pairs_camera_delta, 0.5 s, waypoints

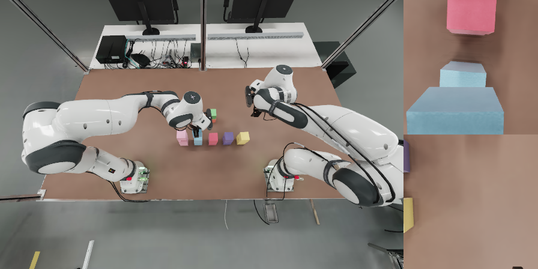R 333 -165 898, -5 33 94, -1 -95 33, 85. L -38 -19 878, 0 38 92, 8 92 -38, 53. Camera 1031, 0 -36 -93

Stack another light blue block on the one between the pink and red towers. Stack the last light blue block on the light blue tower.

R: position x=+19 y=+19 z=+13 rotation rx=-1.6 ry=+2.5 rz=-1.2 grip=+1 | L: position x=+6 y=+19 z=+42 rotation rx=+1.4 ry=+1.0 rz=+3.6 grip=-41
